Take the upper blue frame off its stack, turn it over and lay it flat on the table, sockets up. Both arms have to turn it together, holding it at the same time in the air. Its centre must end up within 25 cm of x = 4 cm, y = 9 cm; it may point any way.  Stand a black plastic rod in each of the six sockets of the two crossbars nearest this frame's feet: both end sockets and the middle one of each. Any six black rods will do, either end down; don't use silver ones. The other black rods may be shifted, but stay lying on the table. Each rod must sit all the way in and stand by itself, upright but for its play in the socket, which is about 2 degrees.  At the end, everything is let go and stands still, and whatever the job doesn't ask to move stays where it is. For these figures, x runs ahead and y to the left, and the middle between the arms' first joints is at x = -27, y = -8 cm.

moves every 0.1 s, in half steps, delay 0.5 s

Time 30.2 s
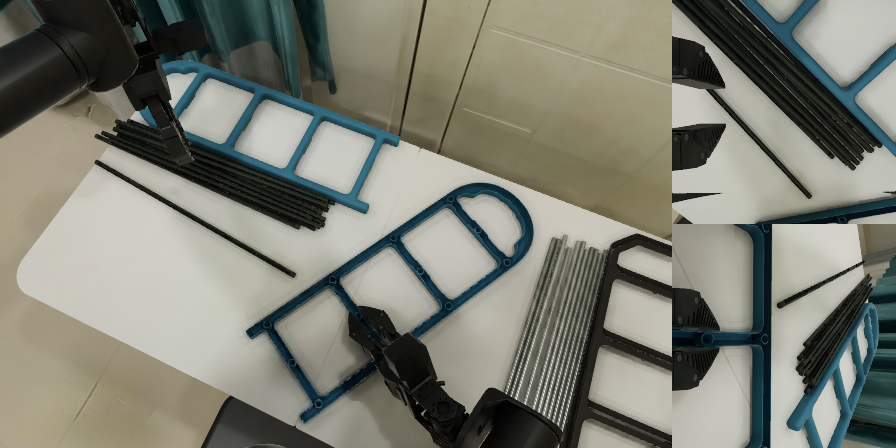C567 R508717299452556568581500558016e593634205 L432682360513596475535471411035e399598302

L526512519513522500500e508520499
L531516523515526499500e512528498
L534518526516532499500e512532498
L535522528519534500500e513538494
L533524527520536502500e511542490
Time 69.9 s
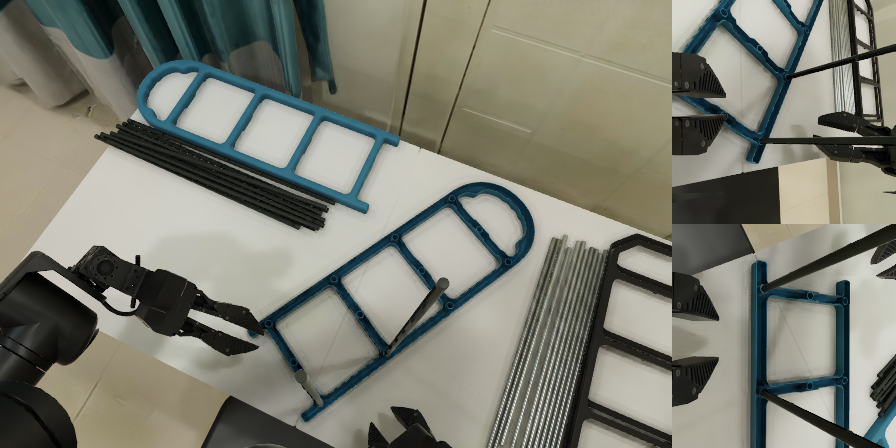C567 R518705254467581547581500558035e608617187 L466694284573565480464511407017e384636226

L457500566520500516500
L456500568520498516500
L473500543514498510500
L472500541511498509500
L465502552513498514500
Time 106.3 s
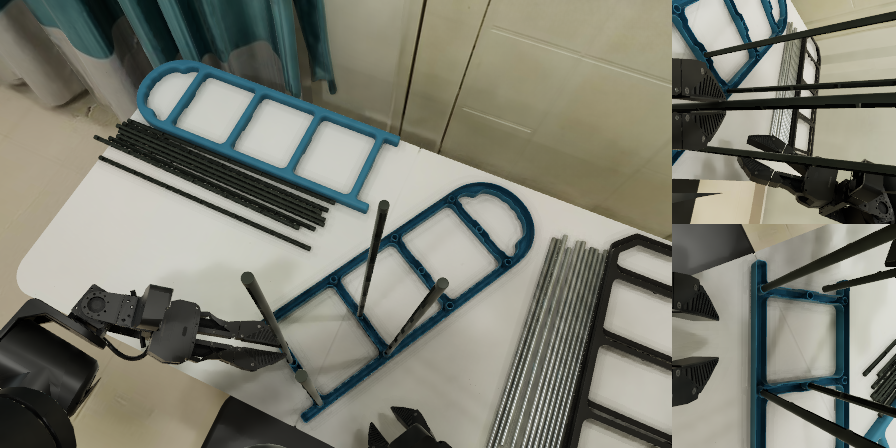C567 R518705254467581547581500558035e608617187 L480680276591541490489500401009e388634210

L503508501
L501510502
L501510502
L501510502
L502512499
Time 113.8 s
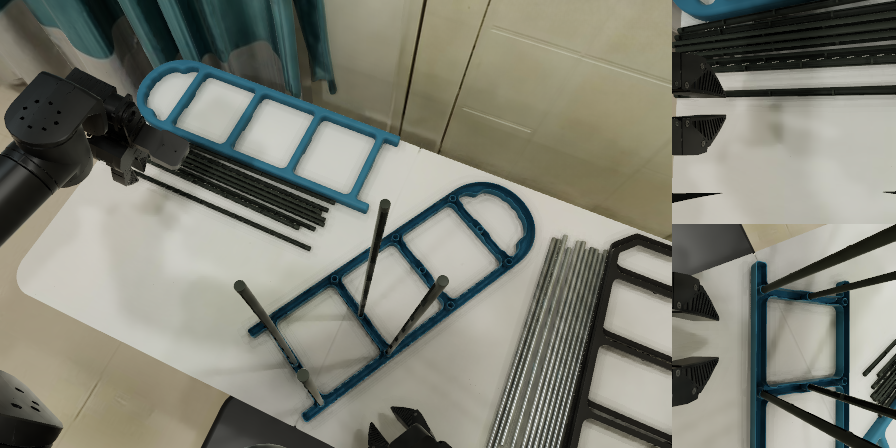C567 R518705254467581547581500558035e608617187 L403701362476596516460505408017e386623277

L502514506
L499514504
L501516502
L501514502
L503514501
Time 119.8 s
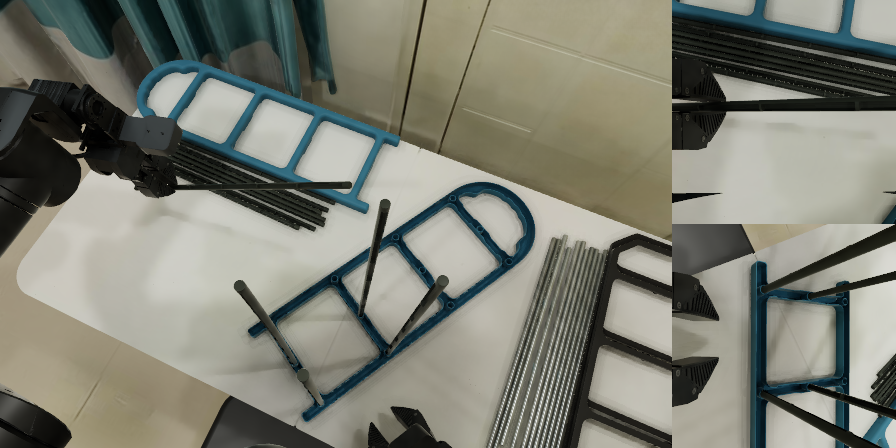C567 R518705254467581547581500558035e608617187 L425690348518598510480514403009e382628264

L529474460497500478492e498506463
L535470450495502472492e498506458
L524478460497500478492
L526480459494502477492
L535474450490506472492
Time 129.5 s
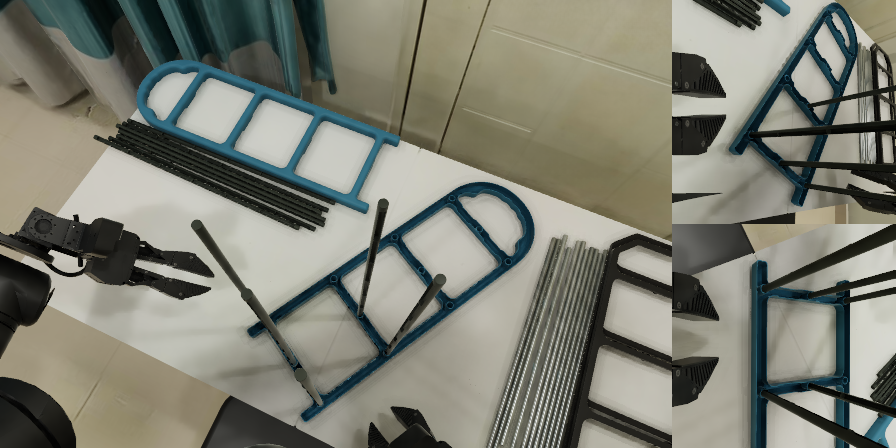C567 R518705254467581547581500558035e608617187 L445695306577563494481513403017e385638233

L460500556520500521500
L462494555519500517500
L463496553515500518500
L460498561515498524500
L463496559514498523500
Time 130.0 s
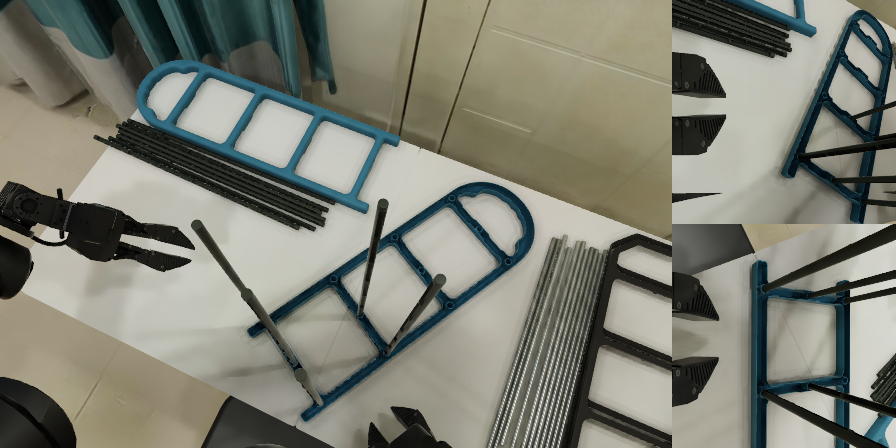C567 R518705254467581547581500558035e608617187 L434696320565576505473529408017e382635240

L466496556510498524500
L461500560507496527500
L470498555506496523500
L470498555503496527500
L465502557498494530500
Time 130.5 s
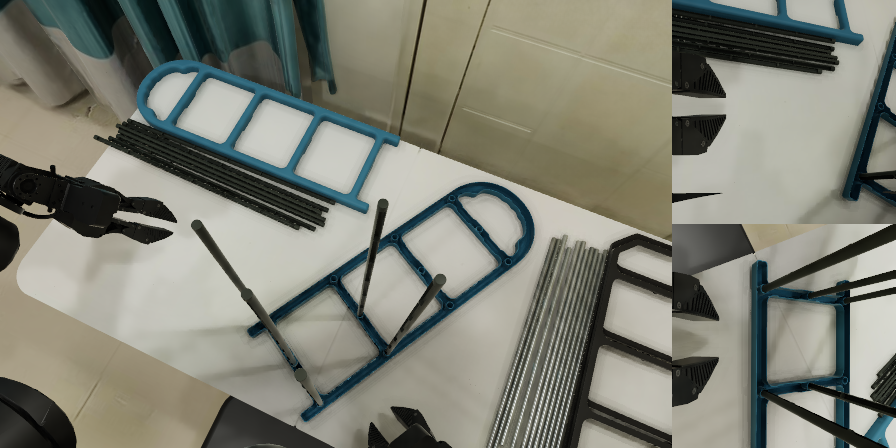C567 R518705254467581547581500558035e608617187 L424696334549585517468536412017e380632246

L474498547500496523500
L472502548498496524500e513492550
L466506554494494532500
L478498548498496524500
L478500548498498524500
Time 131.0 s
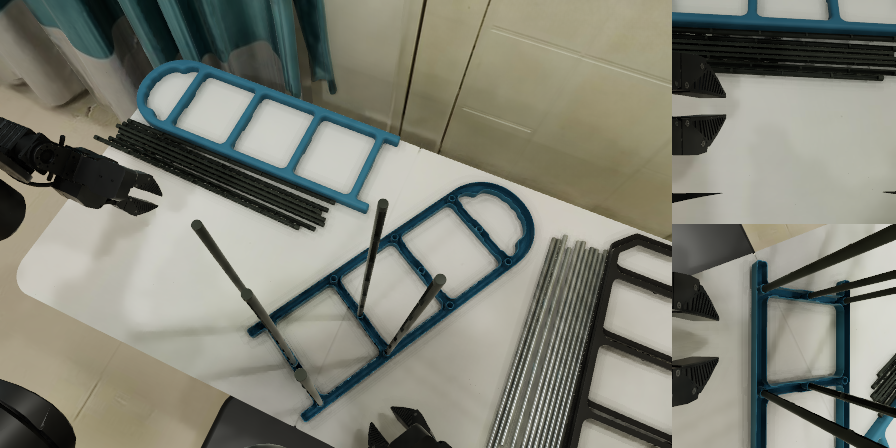C567 R518705254467581547581500558035e608617187 L416697346530593522464533413017e379629254

L465508552493496530500
L476500546495498523500
L477504548497500522500
L466510556498500530500
L478510546498498524500
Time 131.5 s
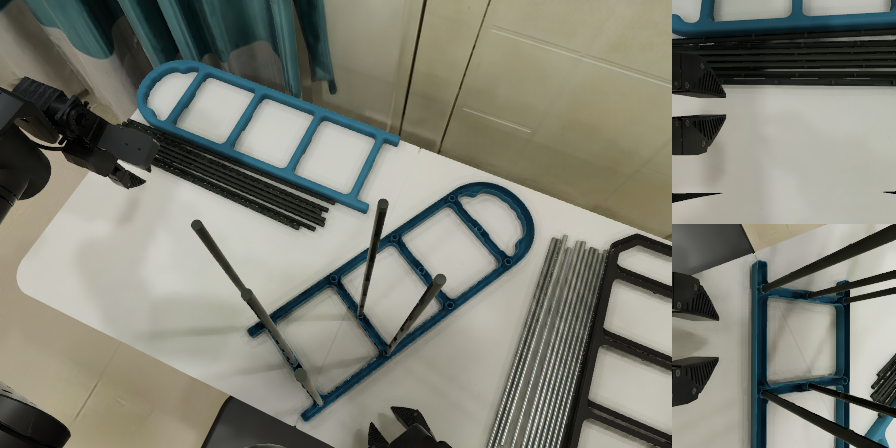C567 R518705254467581547581500558035e608617187 L407699360503598521461520410017e383626269

L484516539500500519500
L479522537502502518500
L486524532501502516500
L488520525501500515500
L494514519501500508500
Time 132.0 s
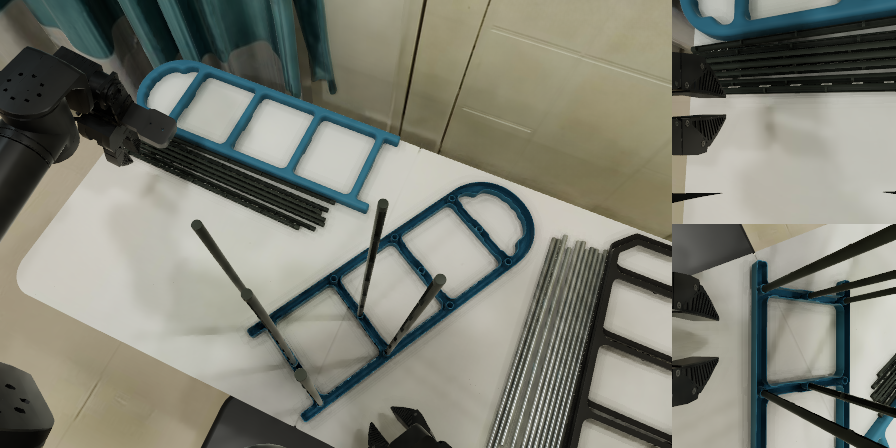C567 R518705254467581547581500558035e608617187 L399701372480596518459508409017e391624282

L499514509
L498514505
L500516500
L501514502
L501514502
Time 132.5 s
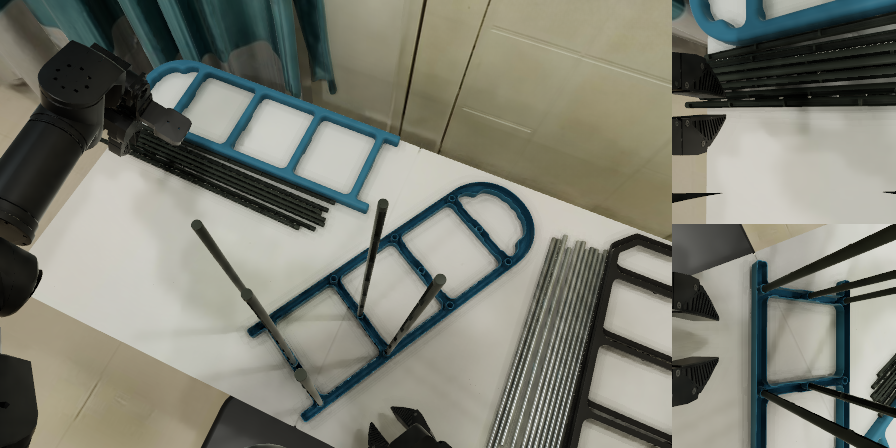C567 R518705254467581547581500558035e608617187 L394706380465592519458502409017e402624291

L501514502
L501512502
L501506502
hold
hold
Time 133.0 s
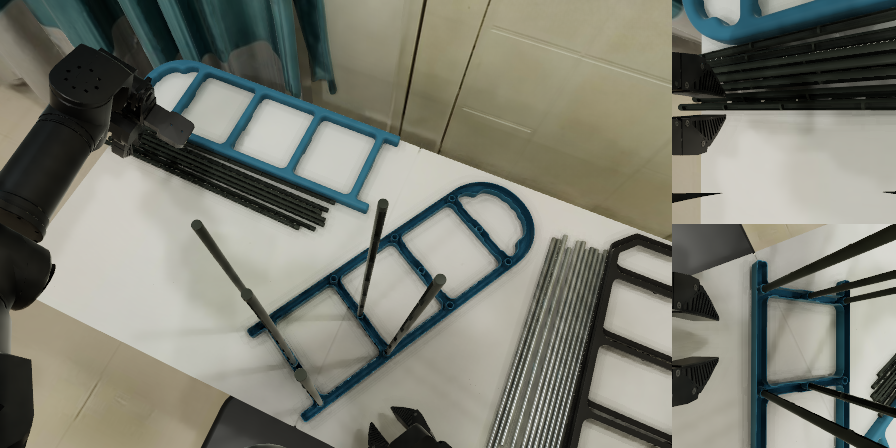C567 R518705254467581547581500558035e608617187 L394710382464591519458502409017e405625293

hold
hold
L501508497
L498514494
L497520491
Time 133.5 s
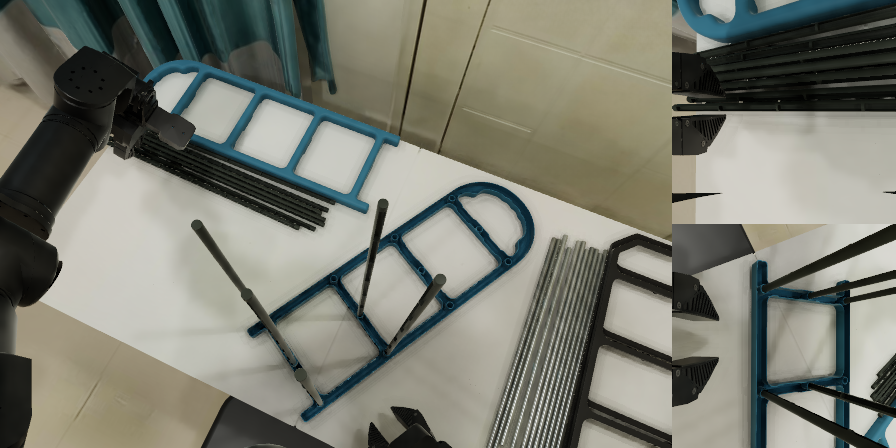C567 R518705254467581547581500558035e608617187 L393712382464591519458502409017e406625293

L494520487
L497522491
L498520494
L499514498
L499504496
L494502489
L492506488
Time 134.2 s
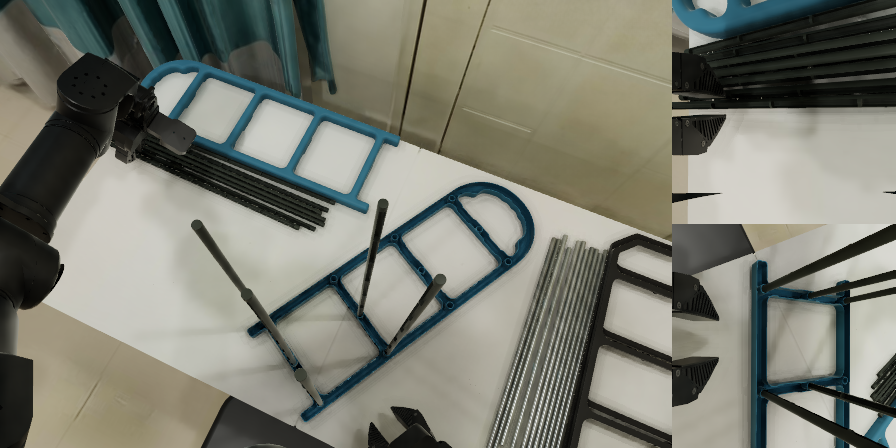C567 R518705254467581547581500558035e608617187 L393714381464591519457503410017e407625293

L490508489
L495510493
L497508497
L497506497
L499504498
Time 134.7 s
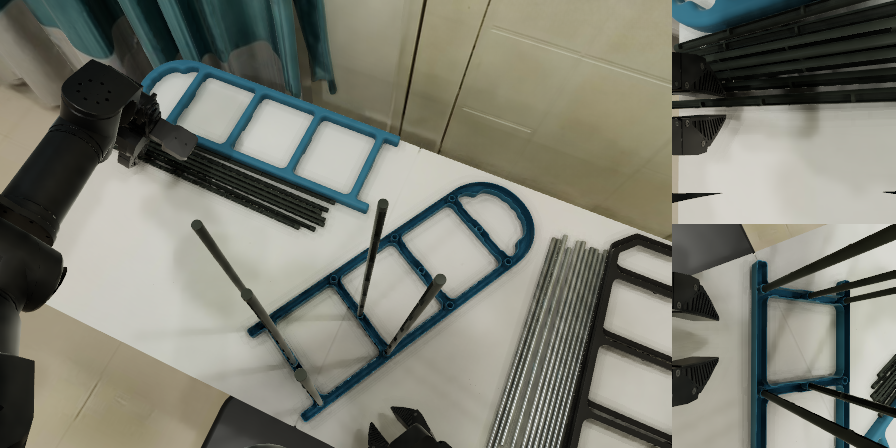C567 R518705254467581547581500558035e608617187 L393717380464591519457502410017e407626293

L499504498
L499504498
L501504496
L501504496
L501504496
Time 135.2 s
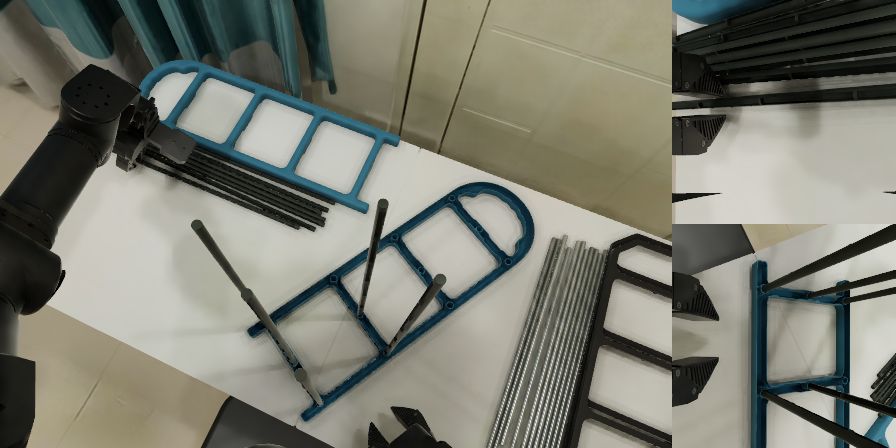C567 R518705254467581547581500558035e608617187 L392719379464591519458502409017e407627292

L499504496
L499504496
L499504496
L501504496
L501502496500500500483
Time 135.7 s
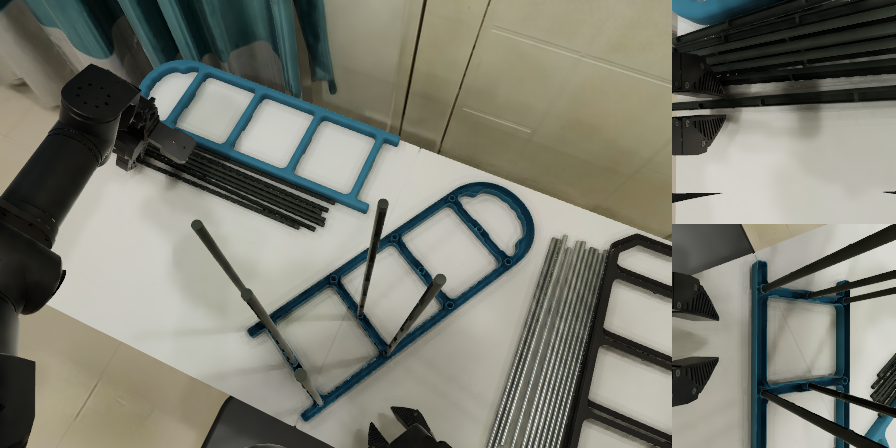C567 R518705254467581547581500558035e608617187 L392719379464591519458503409017e407627292

L501500496500500500483
L498502494498500501489
L496502495498500501492
L496502495498500501492
L497502497498500501492
L497502497
L499502496
hold
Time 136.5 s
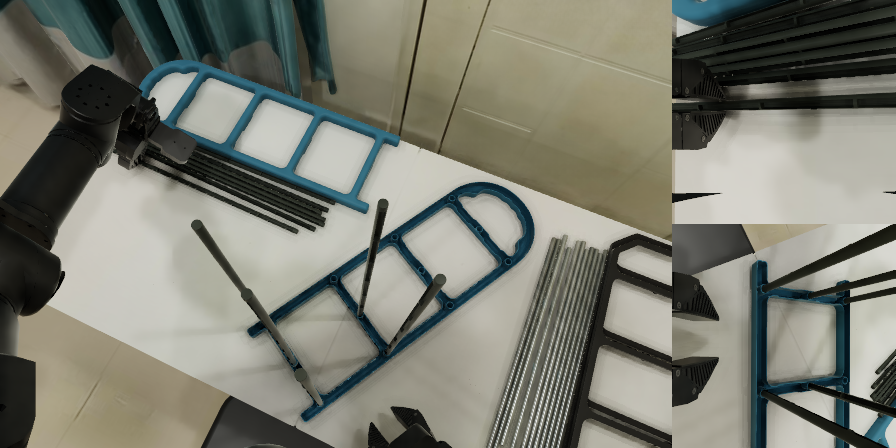C567 R518705254467581547581500558035e608617187 L393719379464591520457503410009e406627292

hold
hold
hold
hold
L506474494499500496492
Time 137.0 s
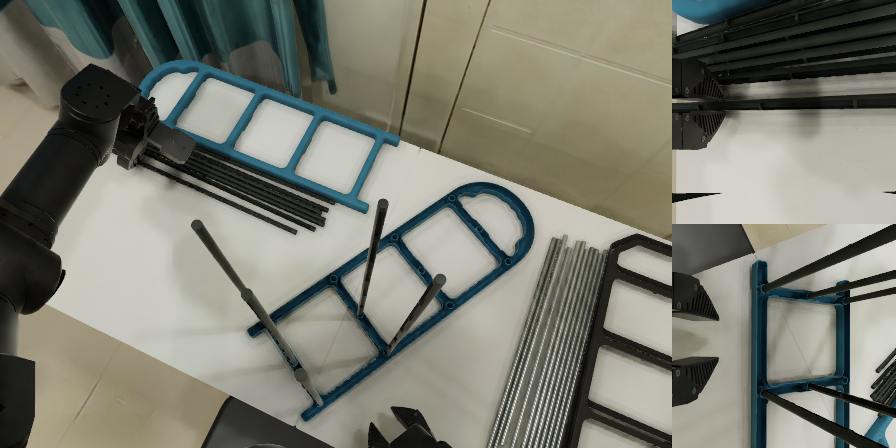C567 R518705254467581547581500558035e608617187 L392719379464591519457502410009e406627292

L513448489497500491492
L538426482495498480492
L566424471493496473492
L584430462495494466492
L587434459496492463492
L572448464496492470492
L560458471497492473492
L558464472498492475492
L535478484499496485492
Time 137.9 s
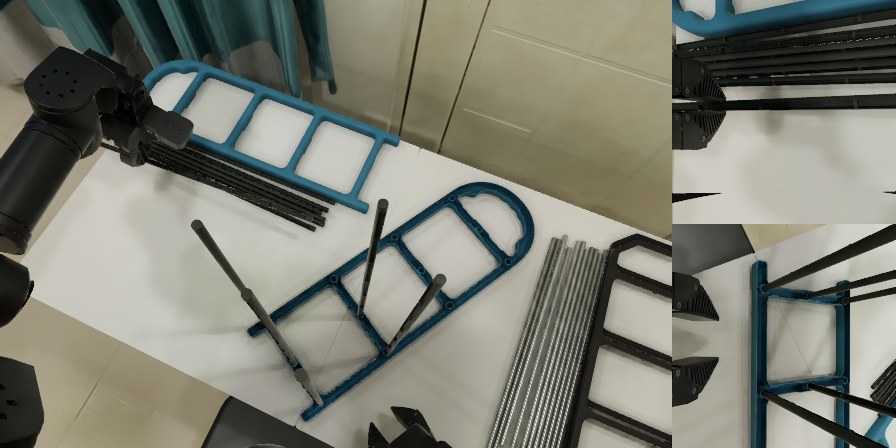C567 R518705254467581547581500558035e608617187 L404705372479597512460503408009e398626287

L535478484500498483492e478492486
L548472473498494477492e474492481
L547468471499494479492
L552470467498496475492
L555468464497496473492
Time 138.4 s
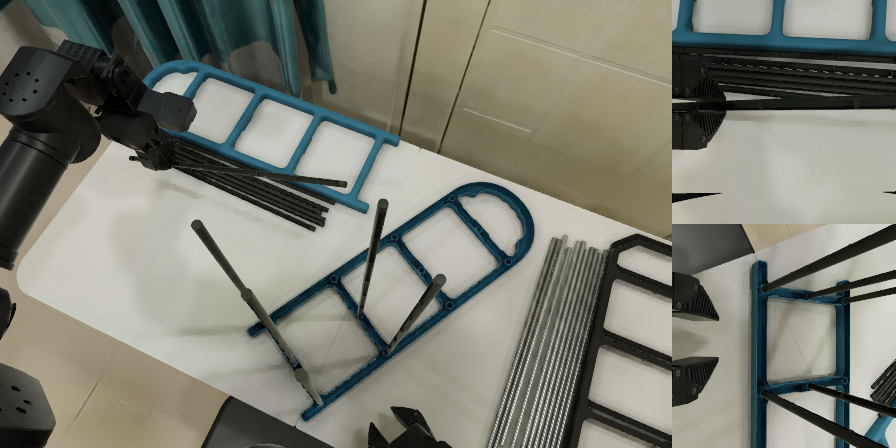C567 R518705254467581547581500558035e608617187 L421694364503600508468508406009e393629280

L551470465495498474492e483500476
L553470465495500474492e480496479
L548470467496500476492
L550474466496500476492
L553476463493502475492
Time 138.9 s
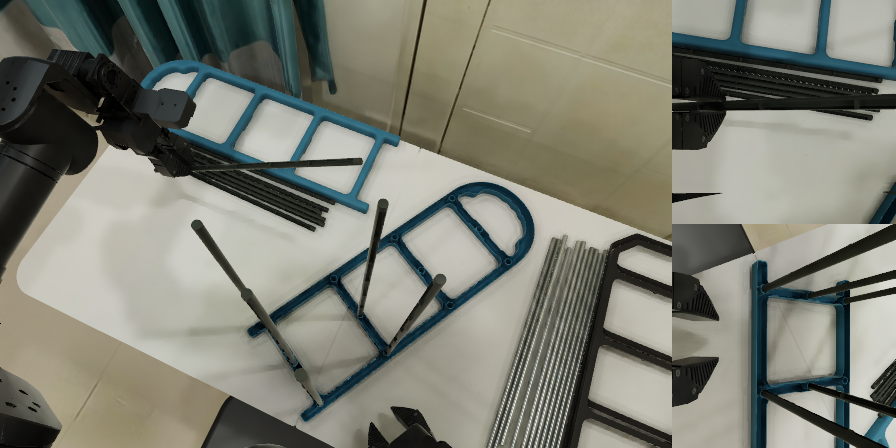C567 R518705254467581547581500558035e608617187 L433688356523597506474512404009e390630274

L554474460491506474492e494502487
L548476467491506475492e489494493
L544480468491506480492
L555482462490508476492
L548484468490508478492
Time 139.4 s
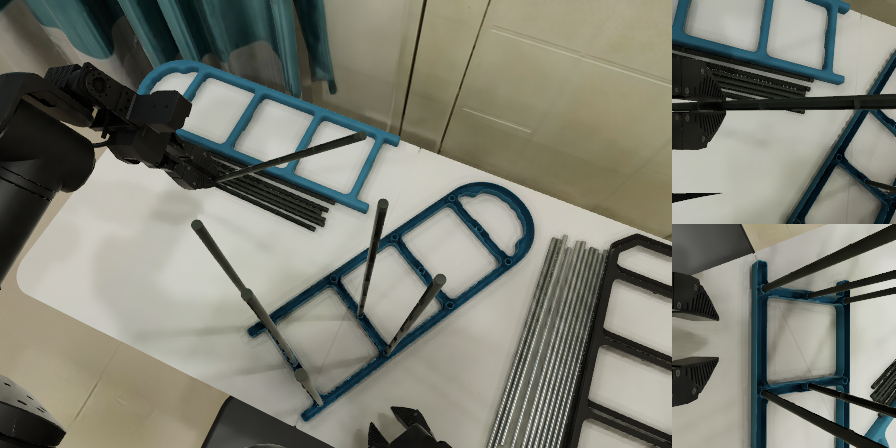C567 R518705254467581547581500558035e608617187 L447681346545589501477513403009e388632269

L548484473488508477492e504502505
L555480470486508473492e505500509
L541488477490506482492
L547490475489506481492
L557486470486506473492
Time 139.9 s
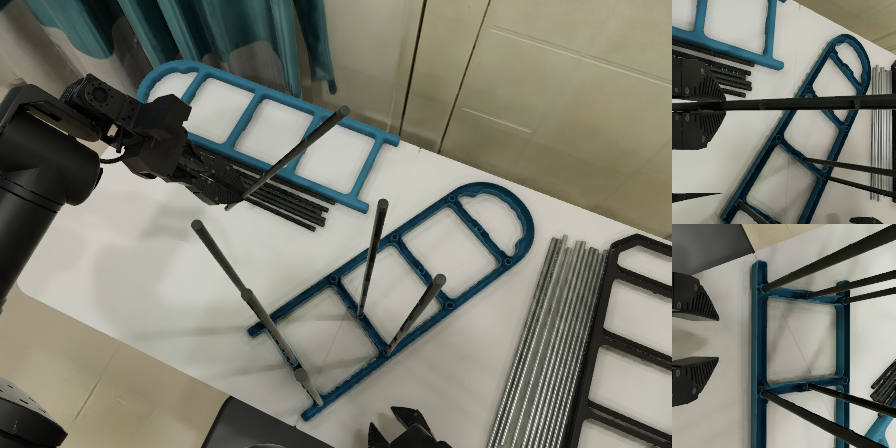C567 R518705254467581547581500558035e608617187 L460676336563577489473509404009e389634266

L547492475488504479492e513510502
L547494475488502479492e510508499
L553494471487502475492
L547498471488502479492
L547500475496500489492
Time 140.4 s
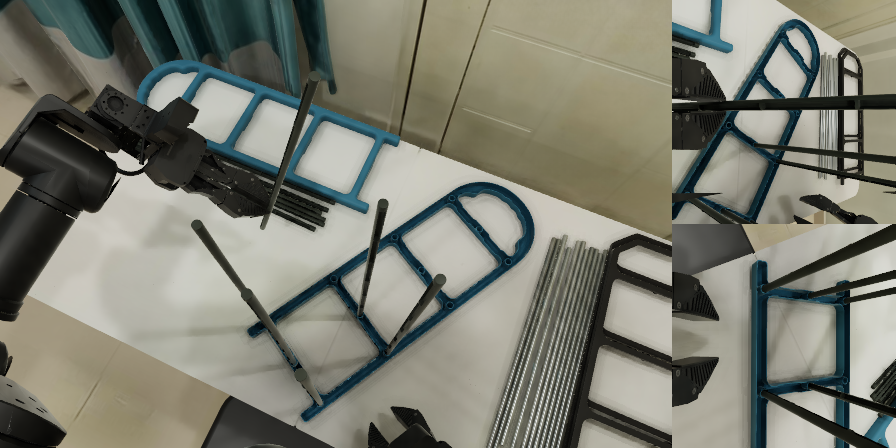C567 R518705254467581547581500558035e608617187 L473672329576560477469504405009e392637267

L554498473
L545500472
L538506476
L536510481
L528508484
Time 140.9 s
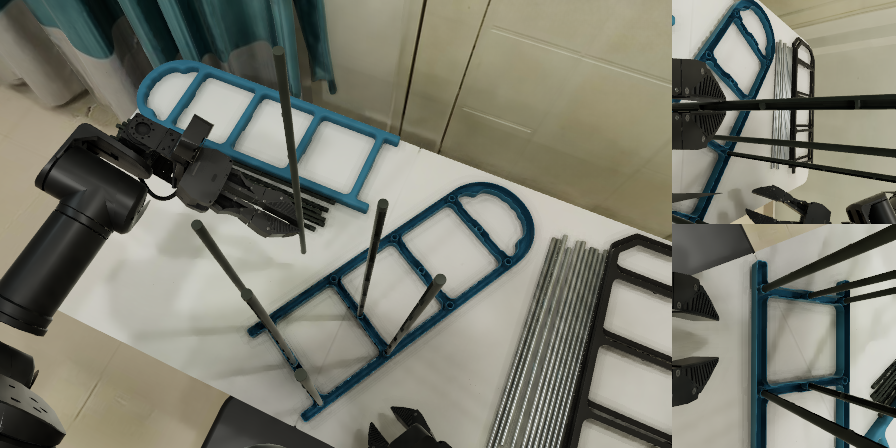C567 R518705254467581547581500558035e608617187 L485671321586542470467500406009e397642264

L514512493
L508520497
L504524501
L503520501
L501516504
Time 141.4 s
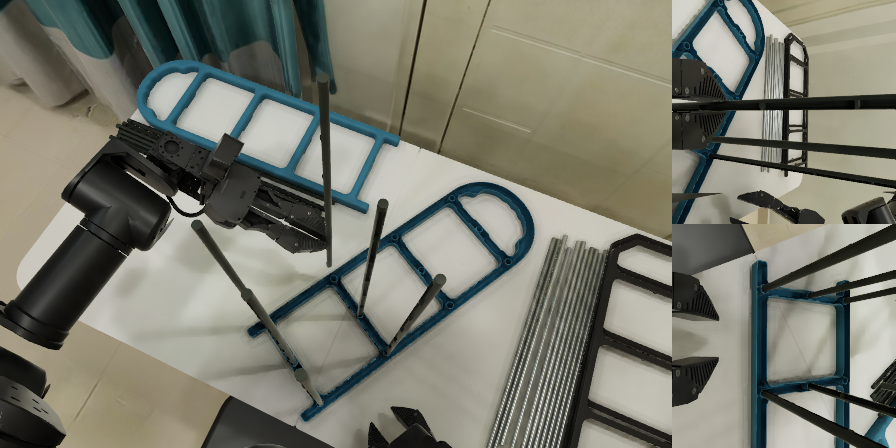C567 R518705254467581547581500558035e608617187 L495672315586541470467500406009e399644262

L502512506
L502510506
L501510504
L501512504
L502508506
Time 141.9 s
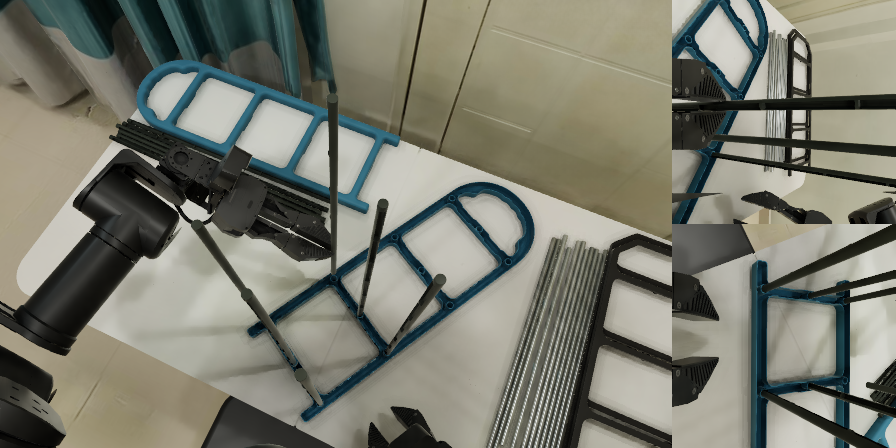C567 R518705254467581547581500558035e608617187 L497677314586541470467500406009e401645261

L502502506
L502498506
L501498504
L501498504
L501498504
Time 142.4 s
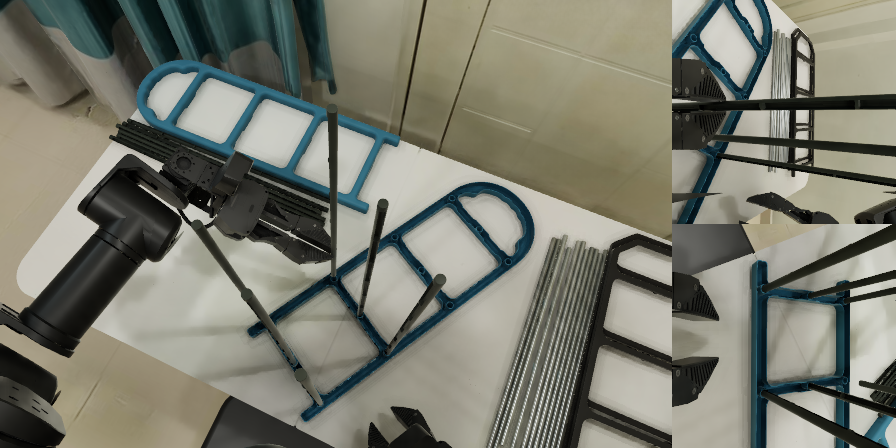C567 R518705254467581547581500558035e608617187 L497680314586541470467500406009e402646261

L501498504
L501498504
L501498504
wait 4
L499506498
L501512497
L501512497
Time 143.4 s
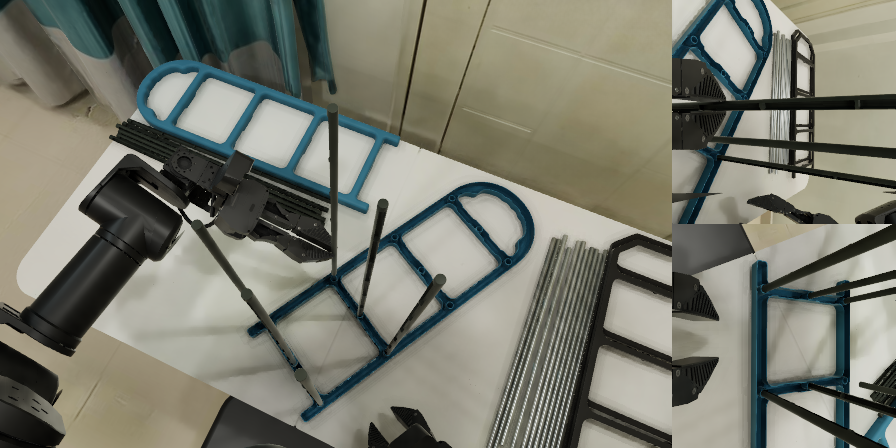C567 R518705254467581547581500558035e608617187 L497680314586541470467501406009e402646261

L501512496
L499512496
L499510496
L499512498
L499514498
L499510498
L500510500
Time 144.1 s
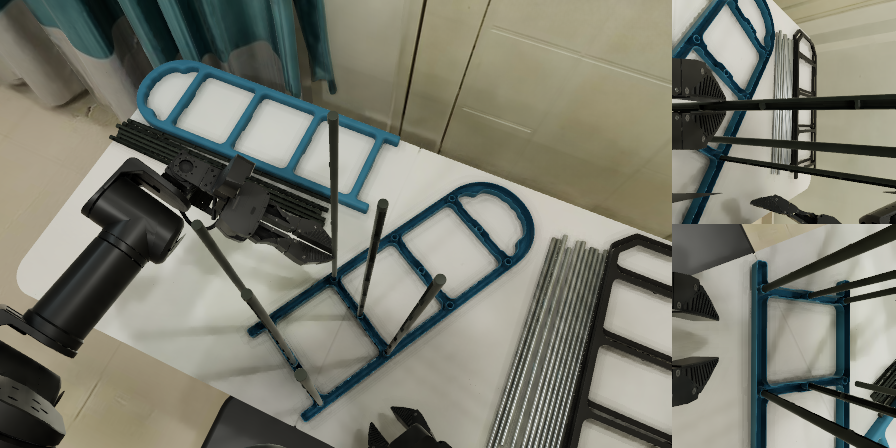C567 R518705254467581547581500558035e608617187 L497682314586541470467501406009e403647261

L502512499
L501510497
L500508500
L500510500
L500510500
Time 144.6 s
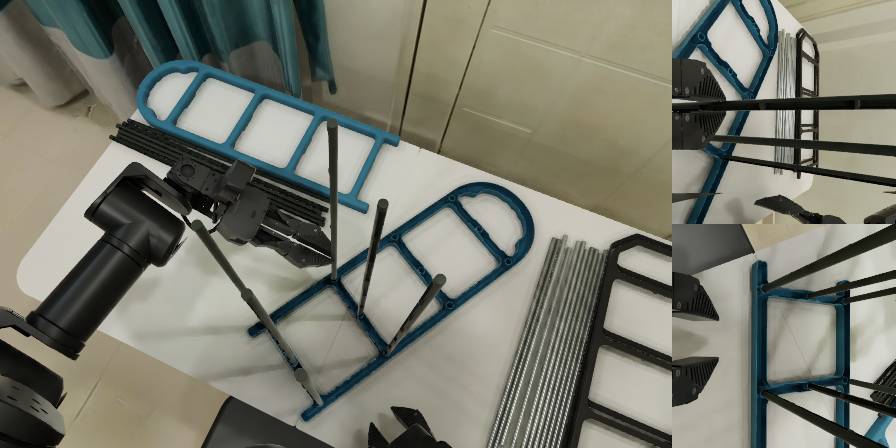C567 R518705254467581547581500558035e608617187 L497685314586541470467501406009e404647261

L500508500
L500508500
L499508498
L499510498
L499514498
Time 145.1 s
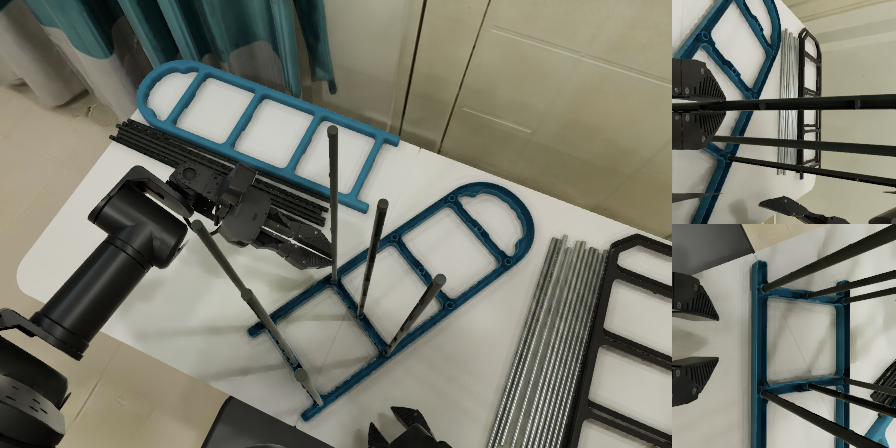C567 R518705254467581547581500558035e608617187 L497688314586541470467501406009e405647261

L501514497
L502514499
L500514500
L500510500
L499508498
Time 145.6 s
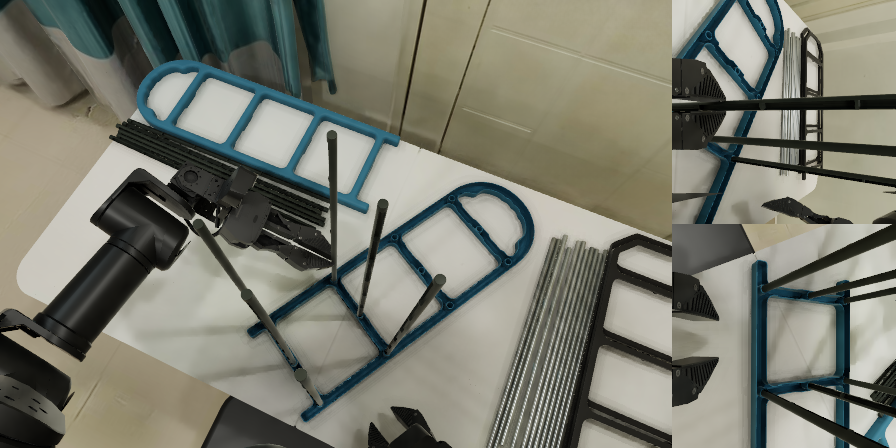C567 R518705254467581547581500558035e608617187 L497689314586541470467501406009e405648261

L499508498
L499506498
hold
hold
hold
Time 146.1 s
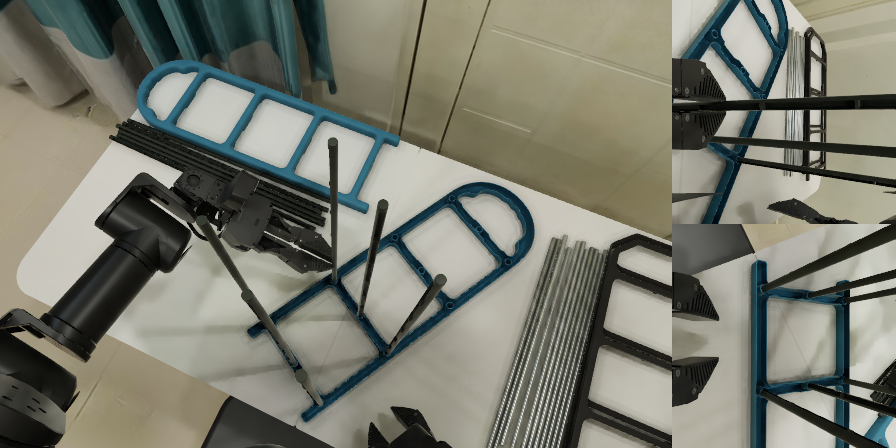C567 R518705254467581547581500558035e608617187 L497693314586541470467501406009e407648262

L480502505498500501527
L462502511498500501527
L446496521500500500523
L447490523502500499509
L452490521
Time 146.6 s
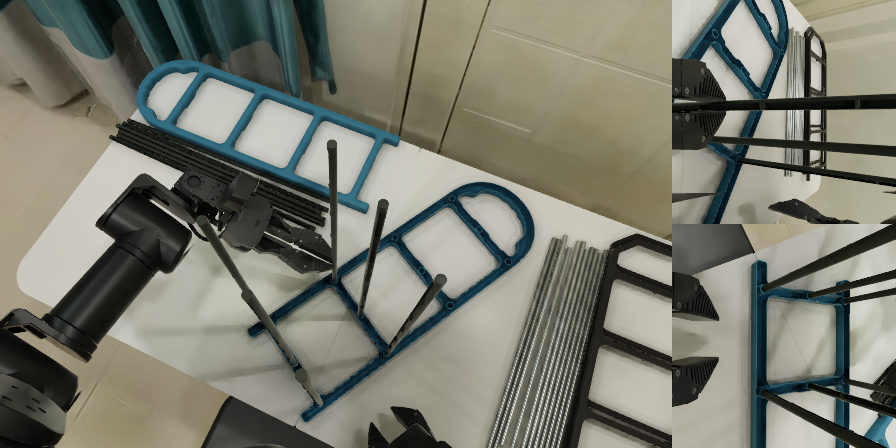C567 R518705254467581547581500558035e608617187 L497693314586541470467501406009e407648262

L454468520
L452446521
L469460513
L488486502e482488502
L499498496e490494501
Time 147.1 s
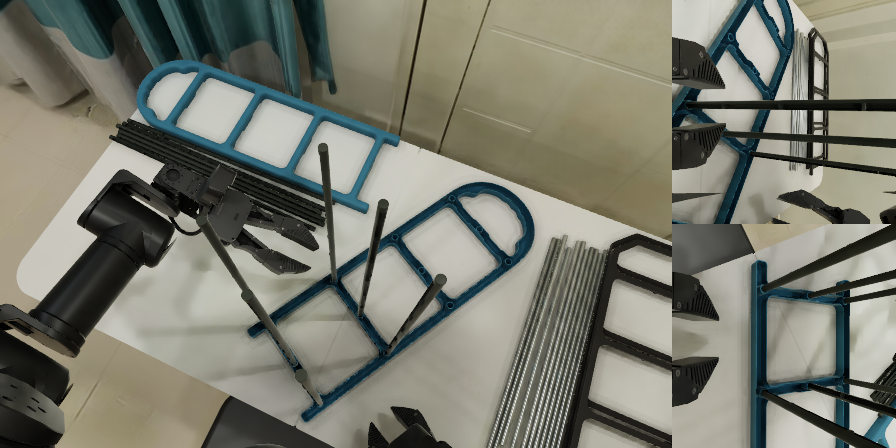C567 R518705254467581547581500558035e608617187 L489693316586541469466500406034e405647263

hold
hold
hold
hold
hold
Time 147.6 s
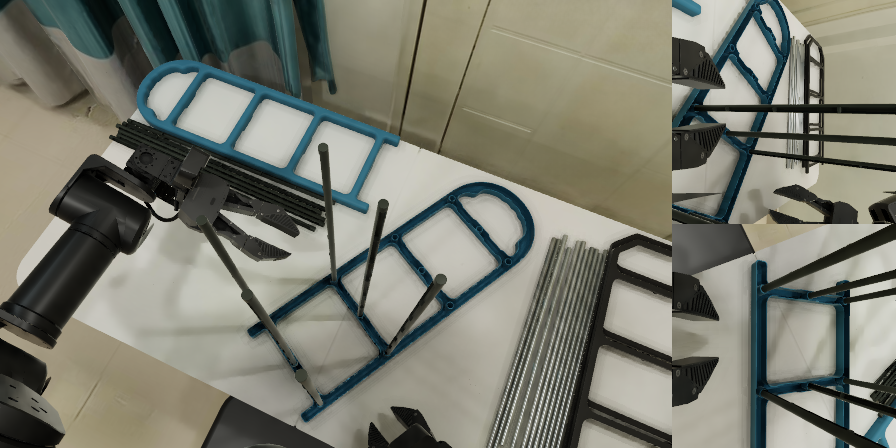C567 R518705254467581547581500558035e608617187 L481686320586541470467501406034e400643264

hold
hold
hold
hold
hold
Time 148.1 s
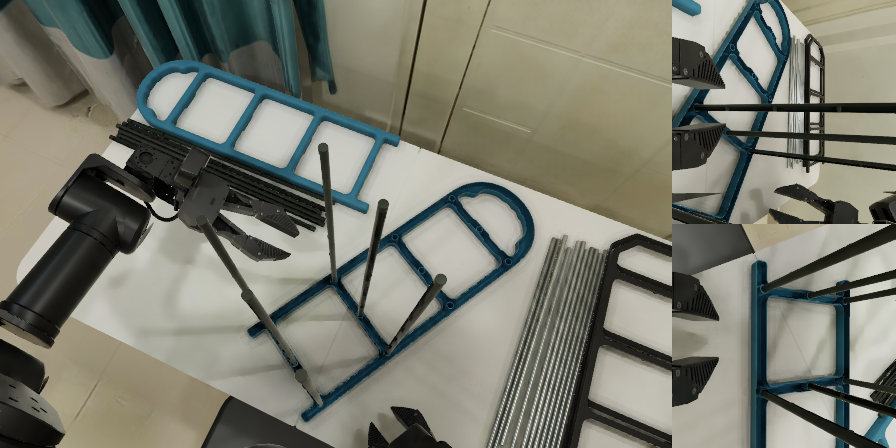C567 R518705254467581547581500558035e608617187 L481686320586541470467501406034e399643264

hold
hold
hold
hold
hold
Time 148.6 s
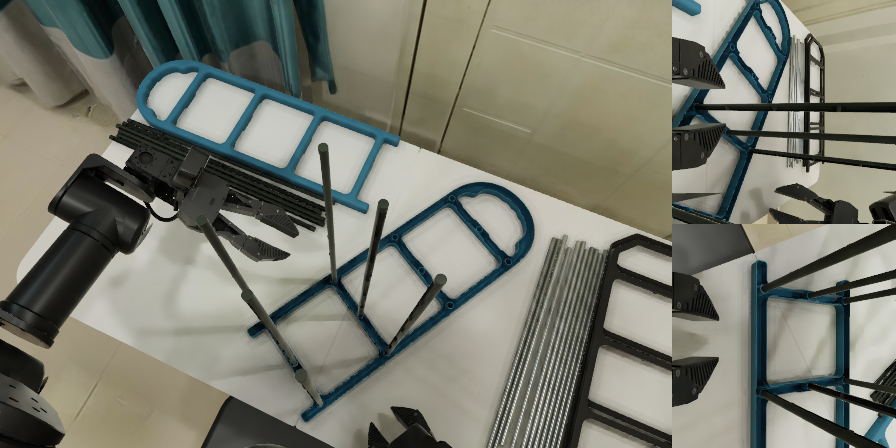C567 R518705254467581547581500558035e608617187 L481686319586541470467501406034e399643264

done
